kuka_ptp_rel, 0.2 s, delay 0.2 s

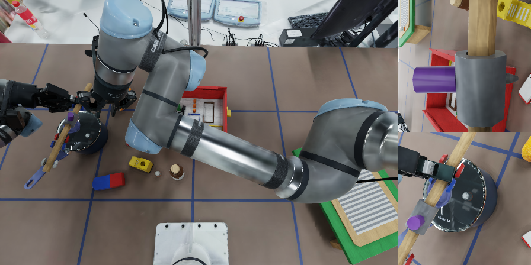R joints 33 -18 72 -74 128 59, 434 241 306, -12 49 -86, 34 -80 -50, 36. L joints -61 -108 -66 -212 -142 61, 512 380 223, 10 -86 -50, -12 49 -87, 23. Camera 188 -20 788, 36 -1 -93, 0 -100 1

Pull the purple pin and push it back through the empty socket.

R: PTP_REL {A1 -0.26, A2 1.55, A3 -2.53, A4 1.05, A5 -0.25, A6 0.11}
R: GRIP(36.8)
L: GRIP(0.0)
